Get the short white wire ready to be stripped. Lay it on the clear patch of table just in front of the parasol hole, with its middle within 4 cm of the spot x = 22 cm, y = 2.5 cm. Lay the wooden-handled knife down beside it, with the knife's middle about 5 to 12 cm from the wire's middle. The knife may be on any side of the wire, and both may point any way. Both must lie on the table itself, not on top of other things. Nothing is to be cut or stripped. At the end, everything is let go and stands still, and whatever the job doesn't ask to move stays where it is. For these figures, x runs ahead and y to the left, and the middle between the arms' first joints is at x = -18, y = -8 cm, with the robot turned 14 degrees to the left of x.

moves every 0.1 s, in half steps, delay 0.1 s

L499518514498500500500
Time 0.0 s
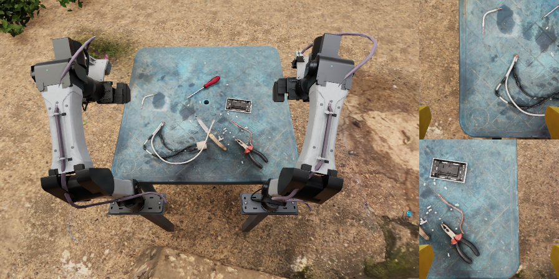C561 R565643368503588548600497498094 L418645369503589545600497500094

L498536530496500500500
L496550544492500500491
L499558548490500501491
L501558550492500500490
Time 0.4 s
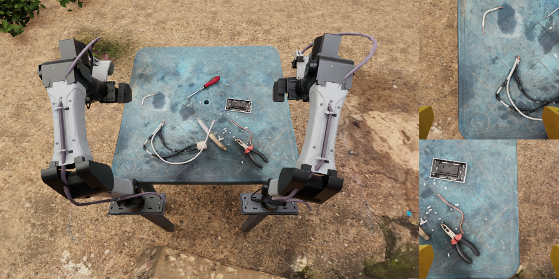C561 R565643368503588548600497498094 L417651374503590543600496500088

L501558548492500502494
L501558548492500502492
L499558548490500503494
L499560548490500503492
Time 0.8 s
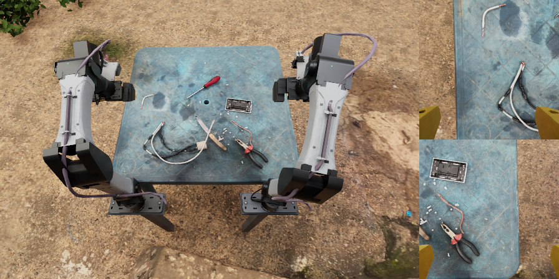C561 R565643368503588548600497498094 L417659381503592539600497500078

L499558550492500502494
L501560548492500500492
L501560548492500500494
L501560548490500503492
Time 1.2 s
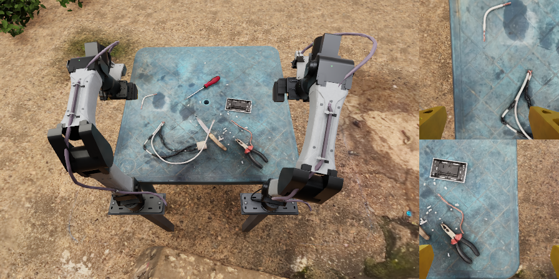C561 R565643368503588548600497498094 L416671391502594534600497500066

L501560550490500503494
L501556554492500502492
L499548558496500502494
L499540564500502502492
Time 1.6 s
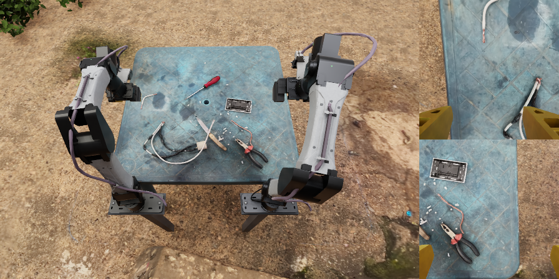C561 R565643368503588548600497498094 L416684397503597525600497500056

L500536566500502504494
L500540566500502504492
L500542566500502504494
L500542566500500502492
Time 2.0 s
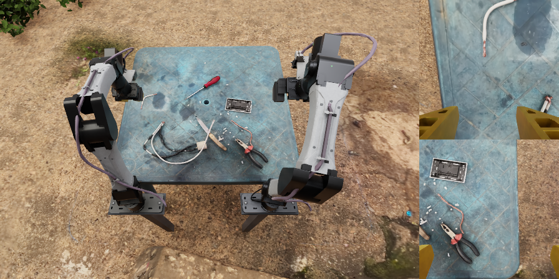C561 R565643368503588548600497498094 L416693405502598520600498500045

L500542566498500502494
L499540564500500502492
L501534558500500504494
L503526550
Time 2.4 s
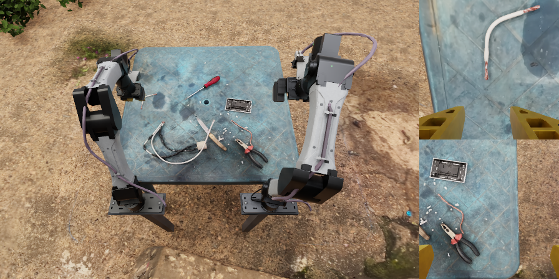C561 R565643368503588548600497498094 L415703413502599516600498500035

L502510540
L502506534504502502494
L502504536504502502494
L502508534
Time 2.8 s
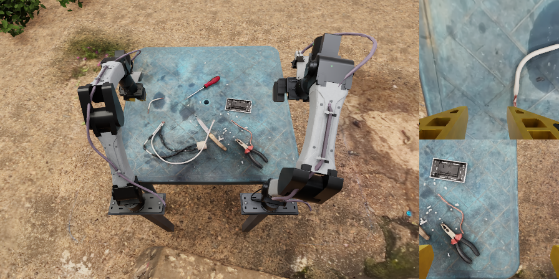C561 R565643368503588548600497498094 L415707416501599515600499500030

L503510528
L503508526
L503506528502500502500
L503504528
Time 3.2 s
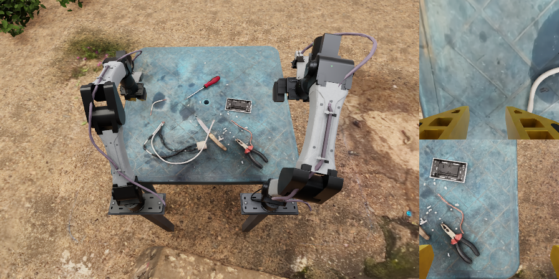C561 R565643368503588548600497498094 L414710418501599514600499500029

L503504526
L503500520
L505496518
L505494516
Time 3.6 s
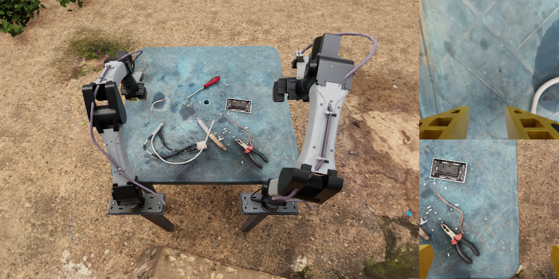C561 R565643368503588548600497498094 L414712420501599513600499500029

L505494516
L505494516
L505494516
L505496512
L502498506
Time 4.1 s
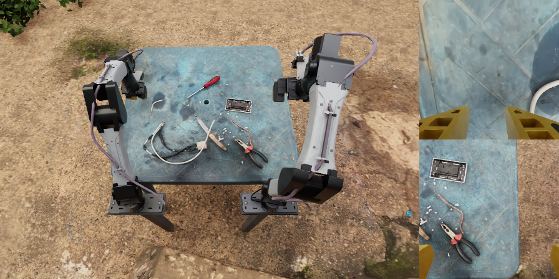C561 R565643368503588548600497498094 L415711421501599514600499500029

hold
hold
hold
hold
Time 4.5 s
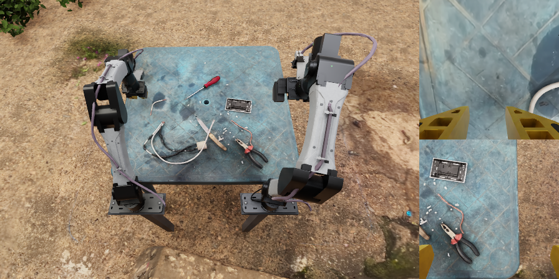C561 R565643368503588548600497498094 L415711422501599515600499500029

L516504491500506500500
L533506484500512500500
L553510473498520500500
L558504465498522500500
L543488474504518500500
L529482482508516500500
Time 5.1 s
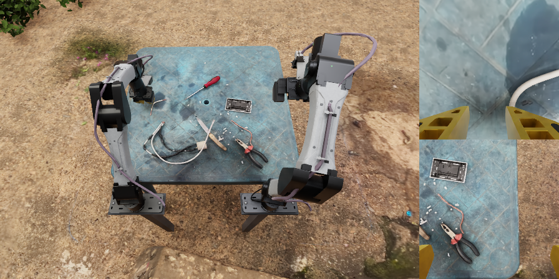C561 R565643368503588548600497498094 L423717418502599510600499492029

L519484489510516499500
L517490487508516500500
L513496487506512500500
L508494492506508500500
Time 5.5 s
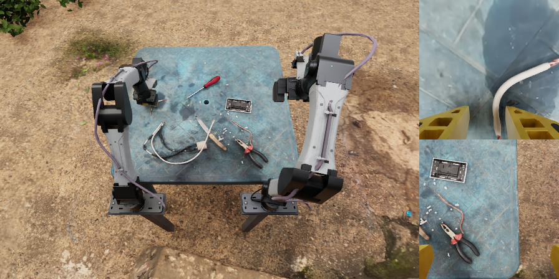C561 R565643368503588548600497498094 L426719417502599511599500486029

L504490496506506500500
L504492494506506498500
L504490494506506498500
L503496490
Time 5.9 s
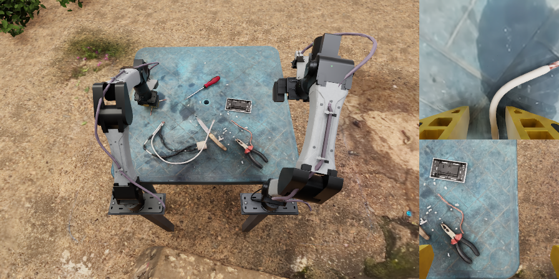C561 R565643368503588548600497498094 L426721417502599513599500485029

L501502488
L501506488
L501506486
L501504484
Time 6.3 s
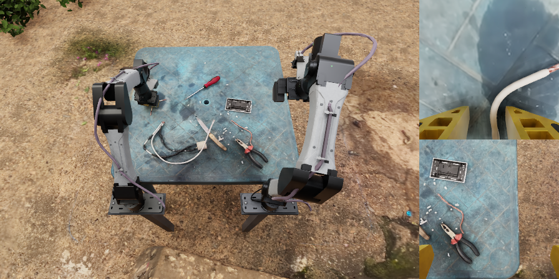C561 R565643368503588548600497498094 L426721418502599515599501484029

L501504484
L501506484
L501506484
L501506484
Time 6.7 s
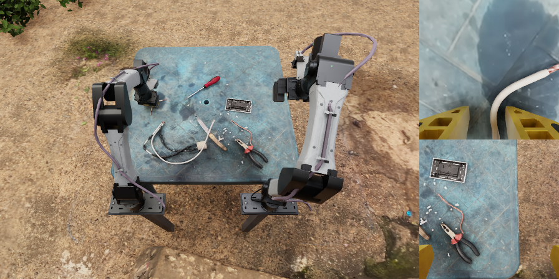C561 R565643368503588548600497498094 L426721418502599516599501484029

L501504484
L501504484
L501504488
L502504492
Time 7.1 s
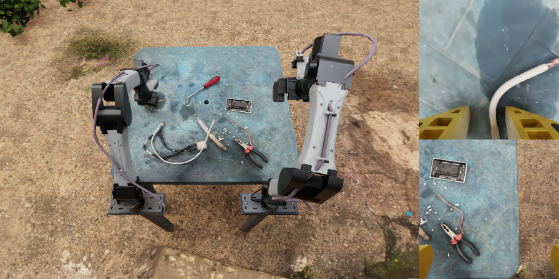C561 R565643368503588548600497498094 L426721417502599516599501483028

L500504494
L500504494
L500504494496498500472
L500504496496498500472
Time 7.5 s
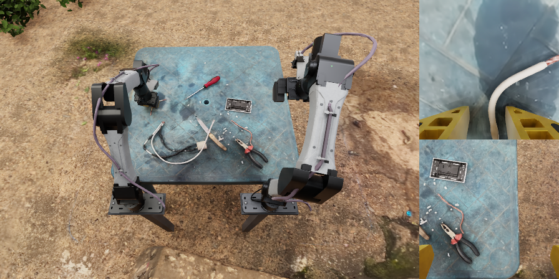C561 R565643368503588548600497498094 L426721417502599516598501482028

L498504498498498500493
L498504502
L498504500
L496504502
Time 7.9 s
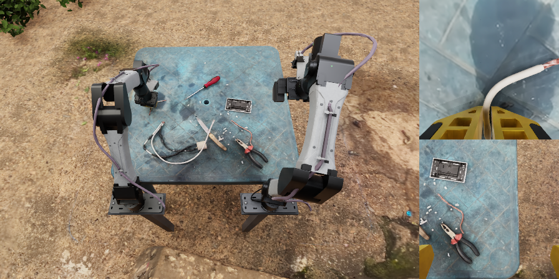C561 R565643368503588548600497498094 L427721416503599515598499482005

L498480502
L500454502
L522446505504510500496
L543436520512522499496
L567438524516534499496
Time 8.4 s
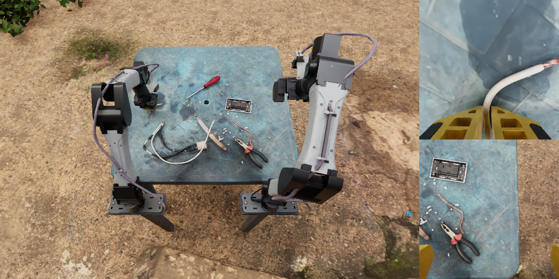C561 R565643368503588548600497498094 L428720411503600507598498481005

L583440526518540499496
L587444523520542499496
L587444523520540497496
L587444521520540495496
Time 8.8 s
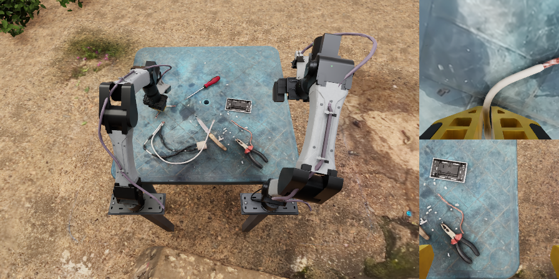C561 R565643368503588548600497498094 L439719410504600505593498463005

L589444521520540495496
L591444521518542493496
L595446521518542491496
L595450521518542491496
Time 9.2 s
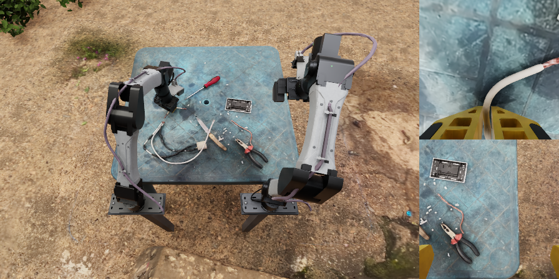C561 R565643368503588548600497498094 L450718408504600504585499447005

L597460515514542491496
L597466513512542491496
L599474513510540491496
L595480509508540492496
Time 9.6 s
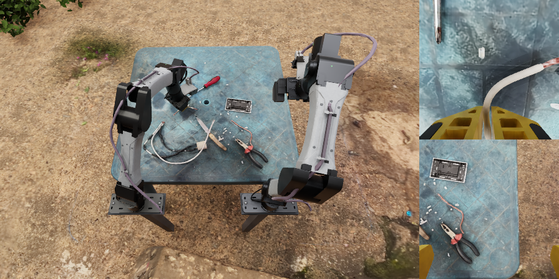C561 R565643368503588548600497498094 L465715408507600506571500429005

L593482507508540492496
L569480510508528492496
L563482513509526489496
L561486513507524490496
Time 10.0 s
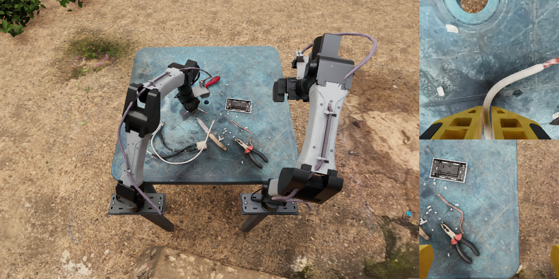C561 R565643368503588548600497498094 L475715407508600504558499419005

L553486513508522492496
L547496512508518492496
L537502512508514492496
L533506516507510490496
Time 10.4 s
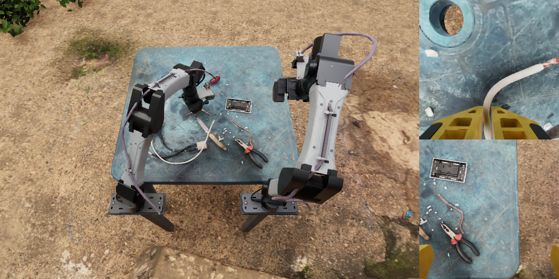C561 R565643368503588548600497498094 L480716407509600504550499414005

L529508512506508492496
L524510509504506492496
L522510507504506492496
L520508505504506492496
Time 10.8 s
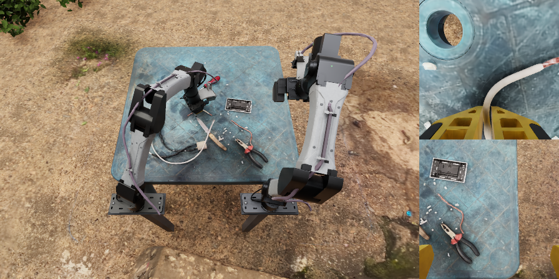C561 R565643368503588548600497498094 L481719408510599505549500413005

L518510501502504494496
L518512501502504494496
L518508503502504494496
L518506501502504494496
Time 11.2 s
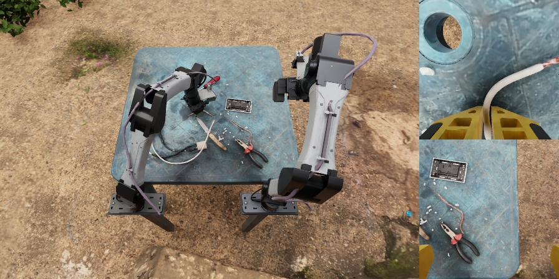C561 R565643368503588548600497498094 L482720408510599506549500413005

L516506501502504494496
L516506501502504494496
L516504499
L514504499
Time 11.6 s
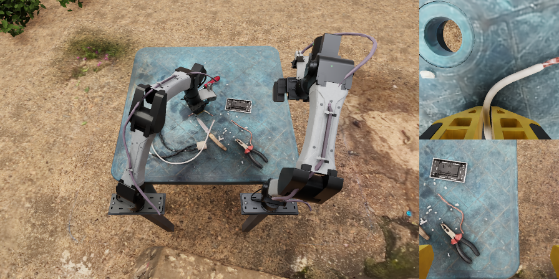C561 R565643368503588548600497498094 L482720408512599506548500413005

L512504499
L508504498
L508504498
L506504496
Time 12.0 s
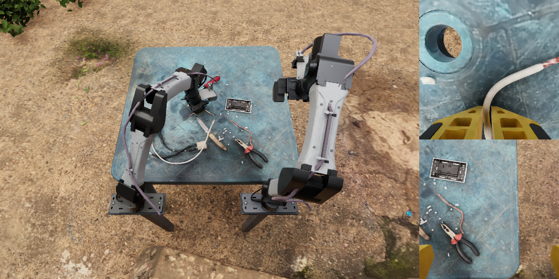C561 R565643368503588548600497498094 L483720409513599507548500412005

L504504496
L502504496
L502504496
L502502496
R484518499498494500500 L502502496498500500524
R468536498496488498500 L502502496498500500524
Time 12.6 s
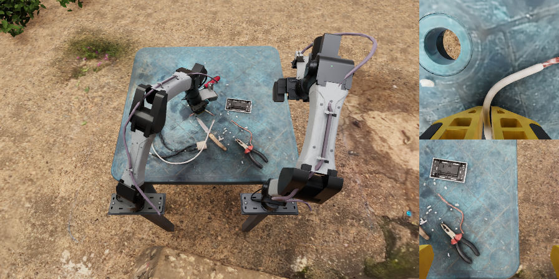C561 R565643368503588548600497498094 L484720409513599507547500412005

R454552494494482498491 L500502498498500500515
R500500500500500500500 L500500500
R500500500500500500504
R502494504502500500508
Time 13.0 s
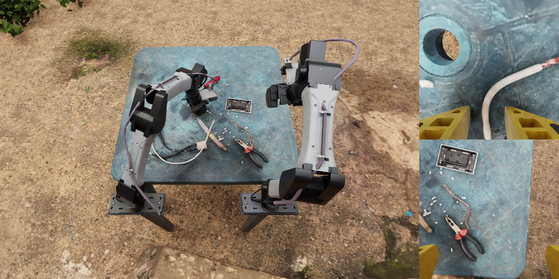C561 R560649368499590543600498505087 L484720409513599507547500412027

R496498504
hold
hold
R484516501500494498495 L502474504
R468534500500488498495 L500450504
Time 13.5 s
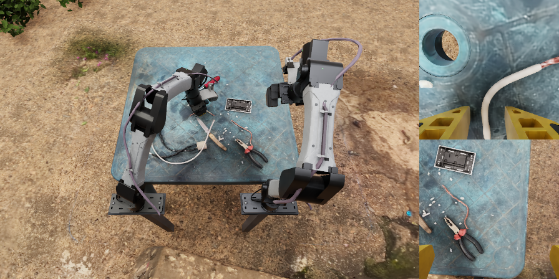C561 R561649368500590544600498505092 L484721409513599507547500412027

R454552492496484498493 L500424508506498498500
R451552487496482496495 L501398522514494495500
R451548487498482496492 L489384525516486495500
R453550486498484496494 L477372525518478493500
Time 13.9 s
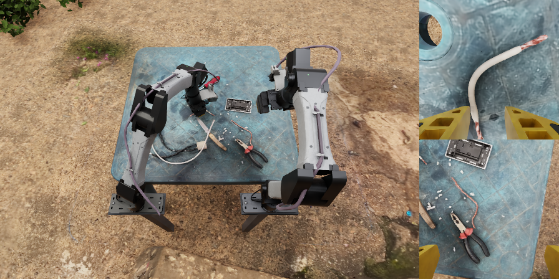C561 R553658369495591541599498517083 L483717405510600499547494412027

R453552486498484496493 L457372524522472493508
R455552486496484496495 L441370523524470493508
R455552488496484496492 L419382518524466493507
R455552488498484496494 L402406509518464497500
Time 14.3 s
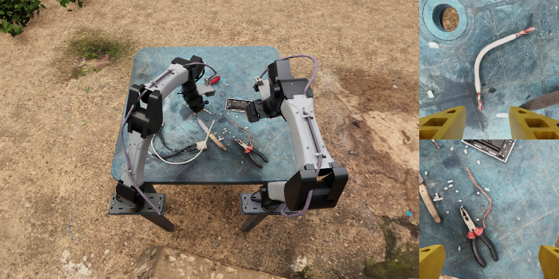C561 R544668367491593537596498529073 L479707404511599501554495416035

R453552488498484496493 L402424501514466499505
R455554488496484496495 L404428503516466499500
R455554488496486496492 L404426503518466499505
R455558490496486494494 L402422505520466499500
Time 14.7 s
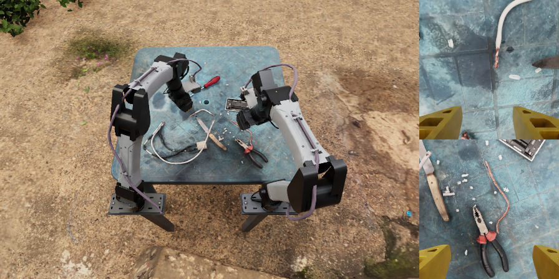C561 R535677366488593534592498540063 L466702401510599501566494425041

R455562490494484494493 L402422503518466501505
R457564490492484494495 L402426501518468501500
R457564490492484494492 L402430497516468503505
R457566488492484494494 L400432493516468503500
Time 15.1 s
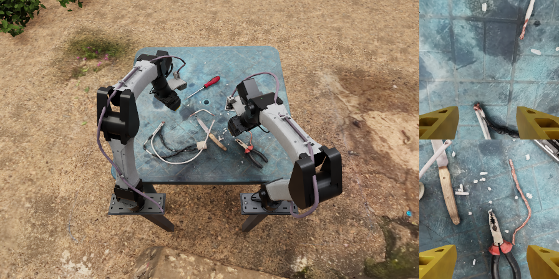C561 R526686366485594530587497550054 L453698400511599504576495435047

R457566488494484494493 L399432491516468503505
R457566488494484494495 L399432489514468505500
R476544491494490496500 L426440494514476505500
R481542491494490496494 L432442494514476505500
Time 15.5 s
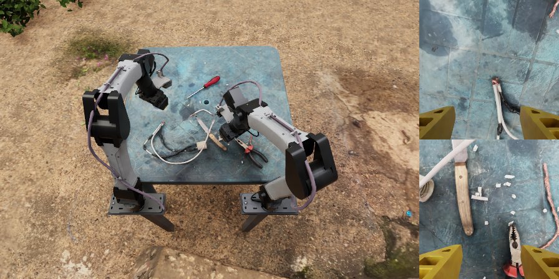C561 R518696365484595525581498559046 L440694398510599506584495445052

R478538493496490496495 L433446492514478505500
R473544489496488496500 L427444490514476505500
R485532489496492496500 L442446493514480505500
R490526493496494496495 L450448495514484505508
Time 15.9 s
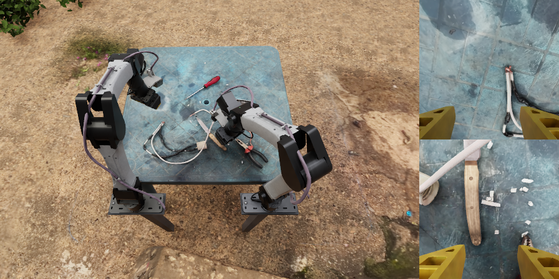C561 R514701364484596523578498563041 L434692397510599506587495451052

R488524495498492498495 L454450494514484507508
R486526495498492498500 L452448495514484507500
R490524493498492498500 L454448492514484507500
R492522492498492496500 L456450492514486507500
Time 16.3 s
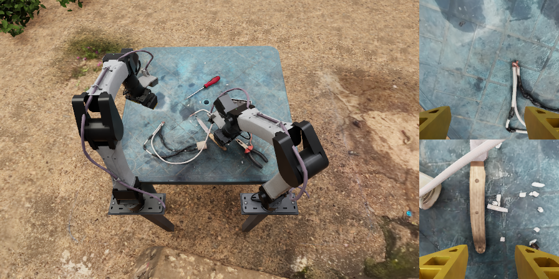C561 R512705364483596522576498565036 L430691397509599506589494455060

R494520492498492496500 L456450494514486507500
R492520492498492498500 L456450492514486507500
R494520492498494498500 L458452492514486507500
R496516492498494498500 L464452494514488507500
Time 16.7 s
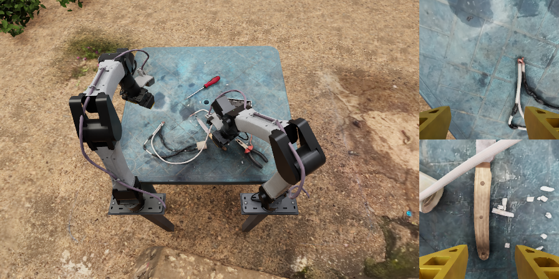C561 R510707364483596521574498567036 L427690396509599507591495458060

R498512492498496498500 L468454496514490507500
R500508494 L472456496512490507500
R500508494 L472456496512490507500
R500508494 L472456498514490507500
